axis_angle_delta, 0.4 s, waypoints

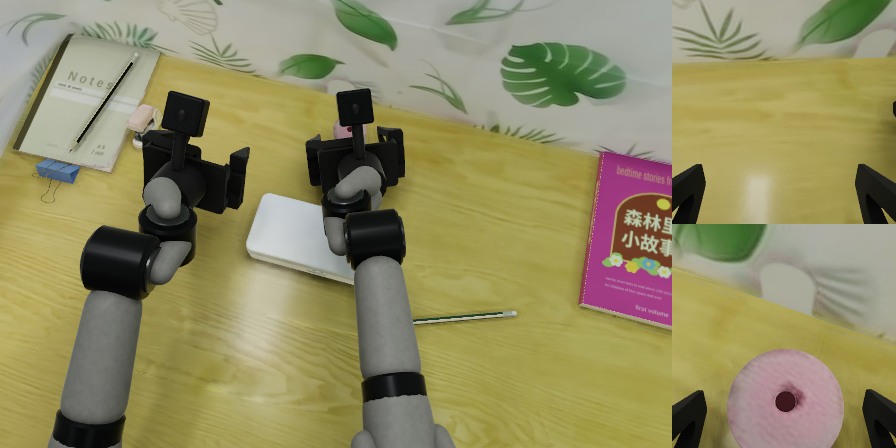R 627 30 35, 78 28 -56, 34 -94 0, 83. L 543 192 104, 83 -9 -56, -11 -99 0, 79. Camera 209 -34 804, 35 7 -94, 20 -98 0

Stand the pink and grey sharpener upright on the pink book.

right position: 0.0 0.0 0.0; gripper: 6.6
left position: 0.0 0.0 0.0; gripper: 8.0
